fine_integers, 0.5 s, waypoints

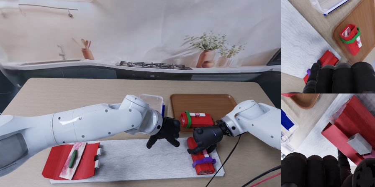R 381 -262 46, -10 0 -100, 6 -100 0, 66, tips -20 -114 209, -16 -196 199, -10 -146 111, 0 -145 100, 18 -139 91. L 393 -97 129, 7 14 -99, 14 -98 -13, 93, tips -27 86 210, -17 204 208, -2 137 116, 12 137 103, 26 136 94. Camera 84 -9 698, 69 0 -72, -1 -100 0
38081,-26245,4556,31362,957,-1517,6581,-2029,-11435,20897,-1641,-19580,19883,-1012,-14553,11111,21,-14525,9994,1778,-13925,9083,39266,-9717,12898,-29925,-2013,-1200,9253,-2726,8628,21020,-1702,20398,20835,-181,13686,11575,1207,13718,10288,2631,13573,9398

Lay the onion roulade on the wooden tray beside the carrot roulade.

38211,-26241,7782,31427,948,-1393,5249,-2032,-11439,20897,-1645,-19584,19884,-1013,-14553,11111,20,-14526,9993,1779,-13925,9084,39266,-9717,12894,-29919,-2033,-1209,9449,-2726,8628,21020,-1658,20364,20834,-181,13686,11575,1207,13718,10287,2623,13577,9391
